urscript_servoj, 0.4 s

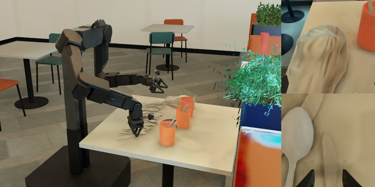R joints -54 44 88 -80 -67 -1 63, 429 -259 22, 1 0 -100, 66 -75 1, 32. L joints -4 -6 2 104 4 1 -32, 440 251 117, 92 5 -38, 4 -100 -2, 99. Camera 1003 -1722 833, -33 88 -34, 94 35 0
servoj([-0.9407, 0.7659, 1.5305, -1.4040, -1.1638, -0.0173, 1.1052]) # right
rq_move(175) # right
servoj([-0.0772, -0.0974, 0.0394, 1.8223, 0.0735, 0.0173, -0.5640]) # left
rq_move(3) # left

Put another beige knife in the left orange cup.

servoj([-0.9411, 0.7662, 1.5402, -1.3955, -1.1499, 0.0035, 1.0999]) # right
rq_move(176) # right
